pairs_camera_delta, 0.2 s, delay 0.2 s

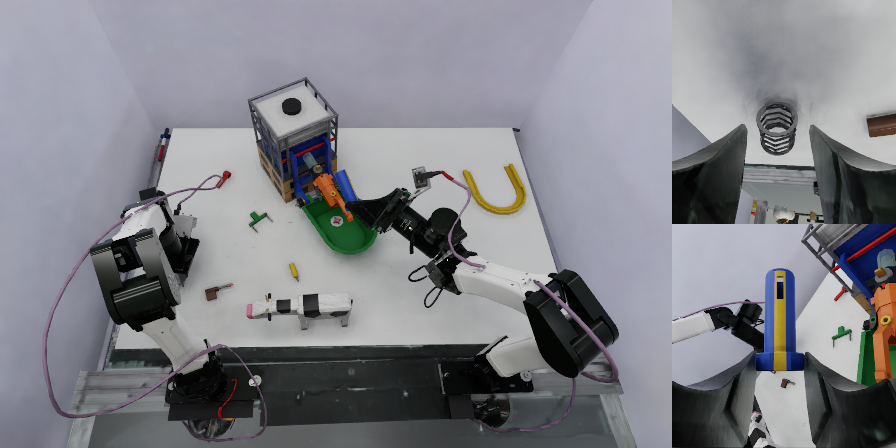R 44 -44 872, -76 -62 21, 33 -9 94, 38. L -408 134 1015, -12 52 84, 99 15 5, 53. Camera 981, 2 -52 -86

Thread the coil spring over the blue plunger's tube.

R: position x=+0 y=+0 z=+0 grip=-38 | L: position x=-3 y=+2 z=+12 rotation rx=+0.5 ry=-0.4 rz=+1.2 grip=+1
